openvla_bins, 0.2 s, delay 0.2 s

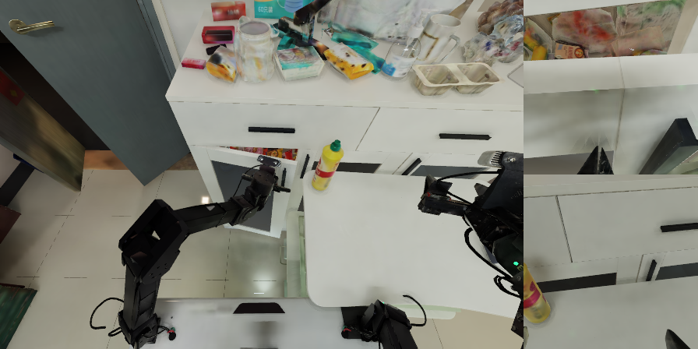R 361 19 402, 20 -51 83, 98 19 -12, 87. L 36 -5 776, 31 -47 83, 94 30 -18, 0. Camera 993, 0 -55 -83

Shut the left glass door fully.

128 128 128 128 128 128 255 129 121 133 130 127 125 0
